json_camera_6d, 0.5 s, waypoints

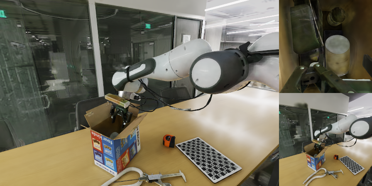R -127 186 793, -26 96 13, -83 -29 47, 71. Camera 608, -3 -95 -30
{"arm": {"position": [-0.127, 0.186, 0.793], "rotation": [-0.491, -0.012, -0.871, -0.831, -0.293, 0.472], "gripper": 0.071}}

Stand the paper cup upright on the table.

{"arm": {"position": [-0.137, 0.234, 0.806], "rotation": [-0.444, -0.007, -0.896, -0.815, -0.413, 0.407], "gripper": 0.071}}
